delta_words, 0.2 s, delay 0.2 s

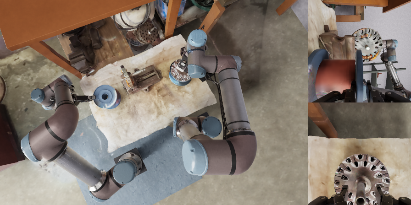R 184 1023 397, 0 100 1, 42 1 -91, 51. L -367 1107 214, 99 -11 11, -10 -99 -8, 20. Camera 1559, 0 99 16, 100 0 0

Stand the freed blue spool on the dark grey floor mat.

R up 39 away 3 close 1 L up 30 close 20
